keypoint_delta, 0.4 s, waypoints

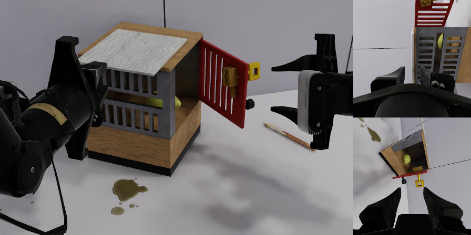R 156 363 707, -69 27 67, 1 -92 38, 53. L -107 313 643, 32 2 95, -1 100 -2, 26. Camera 509, 0 50 86, 100 0 0

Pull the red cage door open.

R472505482481497477534529525 L500500500500505500500496500
